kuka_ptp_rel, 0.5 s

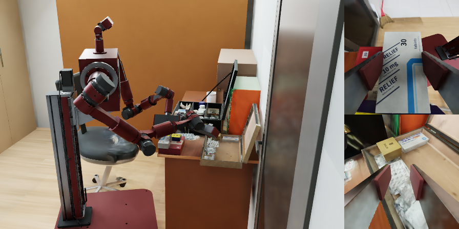R joints 134 -109 -95 -52 11 56 -29, 632 42 64, 56 47 -68, 64 -77 0, 30. L joints -103 -96 137 -109 -40 97 47, 340 31 72, -20 -61 -77, -95 32 -1, 56. Camera 129 -1766 887, 13 93 -34, 99 -14 0

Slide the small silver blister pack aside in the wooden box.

R: GRIP(30.0)
L: PTP_REL {A1 0.12, A2 0.00, A3 0.00, A4 0.18, A5 0.25, A6 -0.07, A7 -0.22}
L: GRIP(75.6)
